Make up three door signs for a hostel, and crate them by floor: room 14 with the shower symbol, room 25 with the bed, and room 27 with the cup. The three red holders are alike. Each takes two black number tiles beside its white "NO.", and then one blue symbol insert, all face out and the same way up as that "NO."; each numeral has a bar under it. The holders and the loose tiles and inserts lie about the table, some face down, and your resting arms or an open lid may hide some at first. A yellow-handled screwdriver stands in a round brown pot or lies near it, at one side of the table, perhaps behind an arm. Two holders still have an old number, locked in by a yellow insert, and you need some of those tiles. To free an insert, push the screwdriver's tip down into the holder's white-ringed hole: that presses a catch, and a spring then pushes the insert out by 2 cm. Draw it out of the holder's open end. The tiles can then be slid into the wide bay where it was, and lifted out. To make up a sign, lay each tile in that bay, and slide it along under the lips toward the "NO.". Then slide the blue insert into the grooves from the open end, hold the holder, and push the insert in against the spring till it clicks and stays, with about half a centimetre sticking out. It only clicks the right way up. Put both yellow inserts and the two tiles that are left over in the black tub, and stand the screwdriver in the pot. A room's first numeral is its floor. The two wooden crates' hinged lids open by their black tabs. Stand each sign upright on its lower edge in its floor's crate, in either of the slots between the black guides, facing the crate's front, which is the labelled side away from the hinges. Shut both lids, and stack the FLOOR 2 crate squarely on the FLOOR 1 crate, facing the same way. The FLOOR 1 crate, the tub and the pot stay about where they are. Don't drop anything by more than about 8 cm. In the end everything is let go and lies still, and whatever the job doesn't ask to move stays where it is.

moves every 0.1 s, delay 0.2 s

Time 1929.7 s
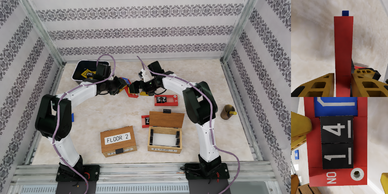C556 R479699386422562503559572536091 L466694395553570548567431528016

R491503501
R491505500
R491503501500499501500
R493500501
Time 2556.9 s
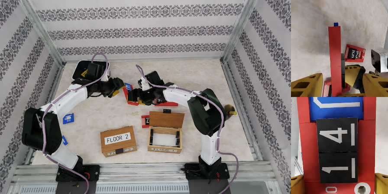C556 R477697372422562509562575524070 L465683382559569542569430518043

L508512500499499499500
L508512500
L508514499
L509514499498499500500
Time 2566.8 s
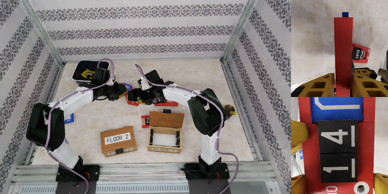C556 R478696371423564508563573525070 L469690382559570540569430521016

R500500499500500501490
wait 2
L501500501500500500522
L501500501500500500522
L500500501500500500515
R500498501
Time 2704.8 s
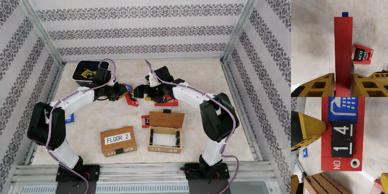C556 R488688371422561513562573529090 L469692382557572540571433522016

R500509497 L501496501
R498510498 L501496501
R497511498 L501496501
R496511498 L501496501
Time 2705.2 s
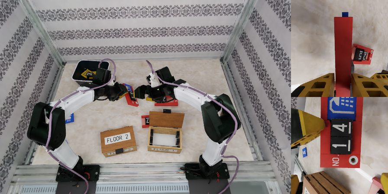C556 R488688371422561513562573529090 L469692382557572540571433522016

R497511499 L501496501
R500511501497501499500 L501498500
R501511502497501498500
R502512502497501498500
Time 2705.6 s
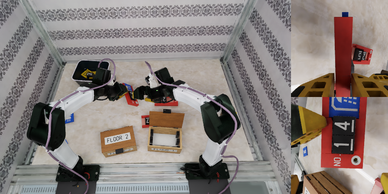C556 R487688370421560512561573530091 L469691382557572541570432521016

R502512501497501498500
R502511501497501498500
R502511501497501498500
R502510501497501498500
R502507501
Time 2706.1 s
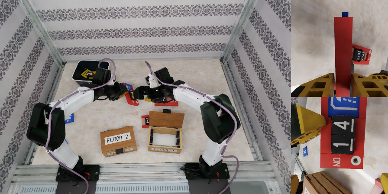C556 R487689370422561512561573530091 L469691382557571541570432521016

R502504501
hold
hold
hold
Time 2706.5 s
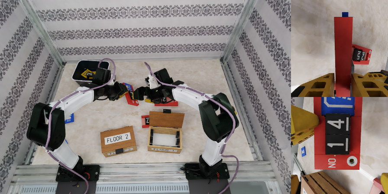C556 R487690370422562511562573529091 L469691382557571541570432521016

R494503502497501501500
R487505503495501502500
R483506505495501502500
R479501506498500503500
R477493507501499504500
R479489508504499504500
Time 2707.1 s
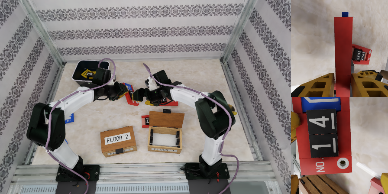C556 R486697370424565508565574520091 L469691382557571541570432521016

R483488509504499504500
R485490508504499504500
R485491507505499503500
R484493505505498503500
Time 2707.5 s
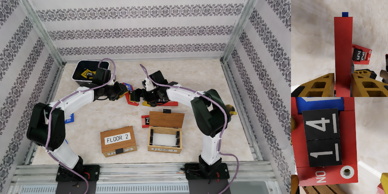C556 R483697370423564507564574519091 L469691382557571541570432521016

R483494504505498503500
R484495503504498503500
R485494502504498502500
R486493502504497502500 L502498500
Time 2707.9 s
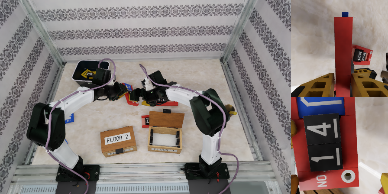C556 R482698371423563508564575520091 L469691382556572542571432521016

R486493502504497502500 L502498500
R487493501504497502500 L502498500
R488494500503497502500 L502498500
R489494500503498502500 L502497500
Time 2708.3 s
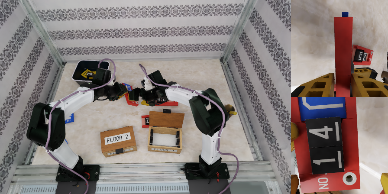C556 R481698372423563508563575520091 L469691382556572542571433521016

R491494500503498502500 L502498500
R499494504
R504494507 L499499502
R504495506 L498499502
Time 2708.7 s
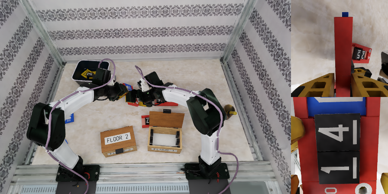C556 R477698370422563506562575523091 L470691382558571540570431521016

R504495504 L498500502
R504496504 L499500502
R503496503 L499499502
R501496501 L498499502
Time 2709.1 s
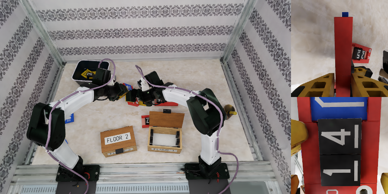C556 R477697371422562507562575524091 L470691382558571540570431521016

R500497499 L499499502
R500497498 L499499502
R500497498 L499499502
R500498498 L499499502
R500498498 L499499502
R500498499
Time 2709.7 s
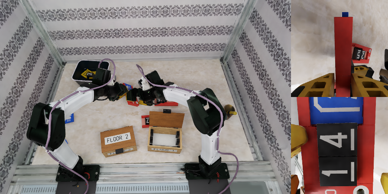C556 R477697372422562508562575523091 L469691382558571540570432521016

R500498498
R500498499
R500498499
R500498499
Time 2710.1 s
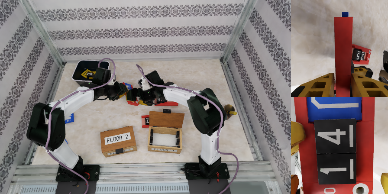C556 R477697372422562508562575523091 L469690382557571541570432520016

R500498499500500500469
R500498499500500500469
R500498499500500500484
R501499499500500500490 L499502499
R501499500500500500490 L499502499
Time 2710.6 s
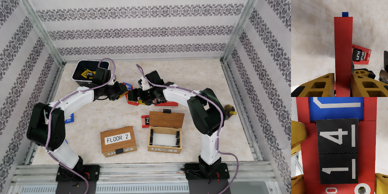C556 R477697372422561508561575524070 L469690382557571541570432520016

R501500500500500500490 L499502499
L499502499
L499502499
L499502499499500500522
L499502499499500500522
L499502499499500500515
hold
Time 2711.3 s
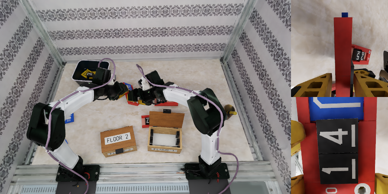C556 R477697371422562507562575523070 L469690382557571541570432520029

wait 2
R506495501 L493499492497500501500
R512491501 L486497485495501502500
R509492501 L479488477494501502500
R503496499501500500490 L475484474493502502500
R497502497 L476485474493502503500
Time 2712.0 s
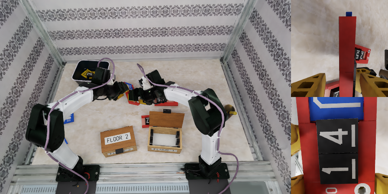C556 R480694373422562509562575524070 L467688381557571541570432521036

R494508497 L482489483493503502508
R492510496 L488494491494503502508
R490511496 L491497497494502502500
R490512497 L493500498495502502500
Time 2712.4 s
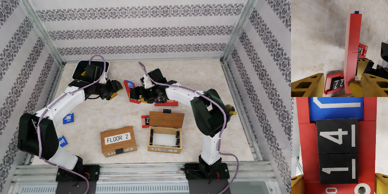C556 R480694373422561510562575524070 L461680378556572541570432523044

R492512498 L497507497495502502500
R493512500 L501515497494503502500
R494512501 L503520497494503502500
R494511501 L505521498494503502500
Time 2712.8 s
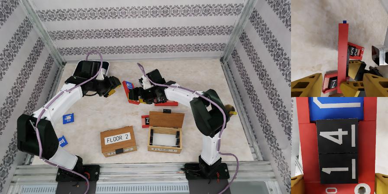C556 R479694372422562509562575525070 L460676379556571542570432522044

R494511500 L507522499495503502500
R494511500 L505520500495502501500
R495512500 L505518499496502501500
R497512500 L505517499496502501500
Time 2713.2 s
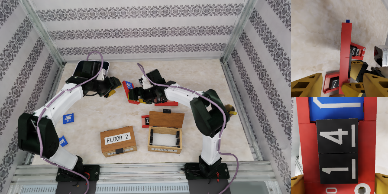C556 R478694372422561510562575525070 L461677379556572541570432523044

R499511501 L505517499496502501500
R500509500 L504517498496502501500
R500504500 L504517498496502501500
L503516498496502501500
